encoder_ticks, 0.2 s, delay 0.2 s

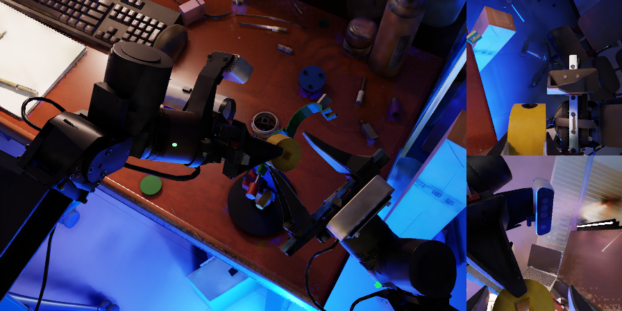R joints 37 71 34 67 -12 -9, 288 -53 355, 57 67 47, 66 -71 22, 57. L joints -33 93 107 -49 41 -19, 298 -23 355, 15 -88 -46, -63 -44 64, 24. Camera 2 -4 879, 48 4 -88, 2 -100 -3
2468,2858,2431,2810,1908,1941,57,1673,3106,3265,1487,2512,1827,24

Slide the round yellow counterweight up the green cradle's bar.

2458,2839,2390,2807,1898,1949,58,1674,3103,3261,1497,2522,1828,0
